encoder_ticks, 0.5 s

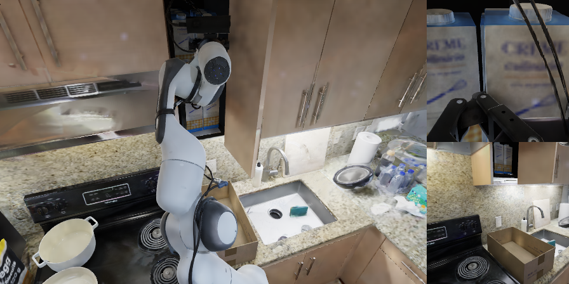R joints -105 -35 68 -71 70 150 153, 683 9 1007, 100 -7 4, -7 -100 -1, 67. Camera -253 157 1198, 81 -15 -57, -18 -98 -1
859,1653,2824,1242,2846,3753,3788,67

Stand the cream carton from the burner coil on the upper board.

876,1649,2812,1227,2862,3745,3766,29
